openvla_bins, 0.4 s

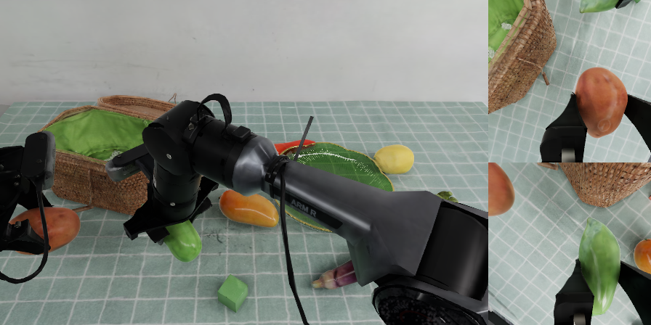R -112 98 518, -22 58 79, 73 -44 52, 51. L -292 92 477, 23 61 76, 33 69 -65, 64. Camera 517, 1 -74 -68

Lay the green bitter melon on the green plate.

163 111 128 125 158 159 104 126 87 125 137 98 111 137
